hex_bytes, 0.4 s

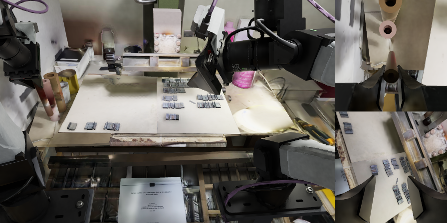R 76 254 477, -79 37 48, 28 -48 83, 56. L -347 359 565, -5 76 64, 99 -5 14, 19. Camera 544, 3 61 79, 100 -5 0

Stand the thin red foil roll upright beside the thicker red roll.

7FE8167C77EA8057EC59D7C87DF8D58177F7826FFF
